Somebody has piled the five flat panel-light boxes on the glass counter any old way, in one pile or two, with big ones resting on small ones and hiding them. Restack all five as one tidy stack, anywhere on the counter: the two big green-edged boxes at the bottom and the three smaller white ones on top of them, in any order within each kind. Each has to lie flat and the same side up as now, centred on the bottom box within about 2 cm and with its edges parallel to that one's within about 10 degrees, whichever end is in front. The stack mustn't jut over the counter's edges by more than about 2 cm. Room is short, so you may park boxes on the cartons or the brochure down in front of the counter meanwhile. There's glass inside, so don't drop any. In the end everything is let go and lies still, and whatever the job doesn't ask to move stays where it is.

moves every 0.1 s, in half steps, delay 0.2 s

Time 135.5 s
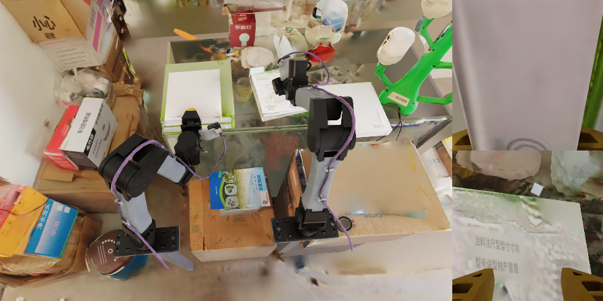C561 R552699440494560580595480523043 L465688393497502600498600498031

R472526551485506521500
R470526553483506521500
R472518541487504518500
R470522537487504518500
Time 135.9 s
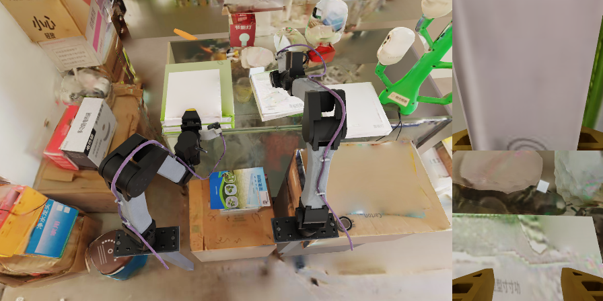C561 R551702452491562578597489520043 L465688393497502600498600498031

R470528537484504517500
R469528558488502514500
R469536558488502512500
R471544545487500508500
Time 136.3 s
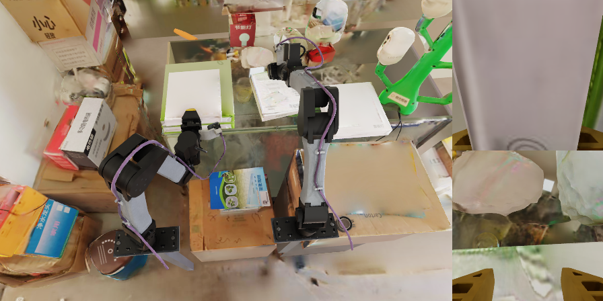C561 R549703462489563577598495518043 L465688393497502600498600498031

R471548535487500506500
R474538514486500504500
R472530513488500504500
R470520515492500503500
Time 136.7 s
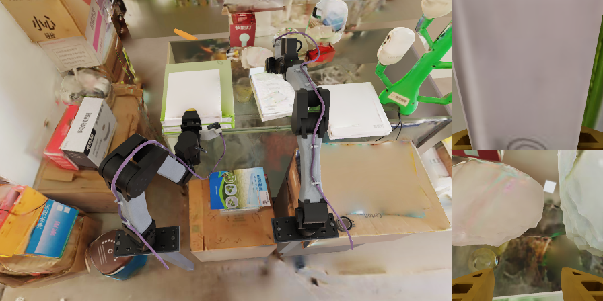C561 R548707472488563577599498517043 L465688393497502600498600498031

R469514519495498505500
R469524511494498503500
R470534501494498503500
R469536495492498503500
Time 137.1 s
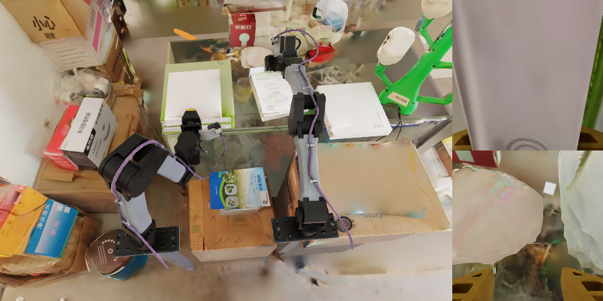C561 R548709478488562577599498516043 L465688393497502600498600498031

R469532495494498503500
R469534497494498503500
R469530499494498503500
R470524501
